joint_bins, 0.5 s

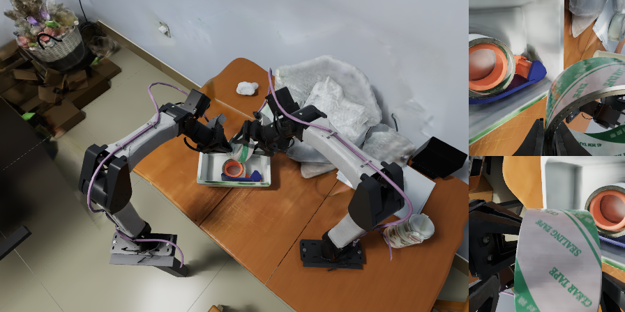R joints 33 93 81 -49 -36 44, 273 -17 231, 1 71 -70, -3 -70 -71, 73. L joints -28 97 77 -49 40 -33, 279 37 190, -5 -70 -71, -3 -71 70, 7. Camera -165 -4 959, 48 2 -88, 4 -100 0

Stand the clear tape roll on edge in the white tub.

128 127 128 128 129 128 0 128 128 128 128 128 128 0
